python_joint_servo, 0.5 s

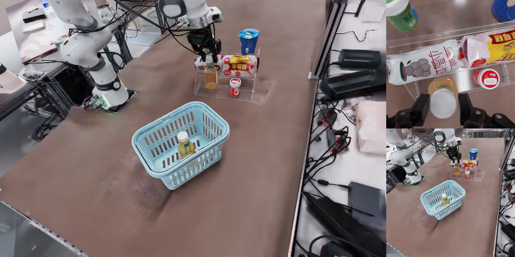R joints -1 0 22 -133 13 139 -75, 497 225 204, 7 19 -98, 100 -5 6, 39. Camera 878 -606 743, -37 56 -74, 90 42 -13
arm.servo_j([-0.021, -0.009, 0.392, -2.314, 0.231, 2.431, -1.310])
arm.gripper.move(0.039)

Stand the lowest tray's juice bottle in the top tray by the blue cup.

arm.servo_j([-0.021, -0.009, 0.392, -2.305, 0.233, 2.429, -1.312])
arm.gripper.move(0.000)
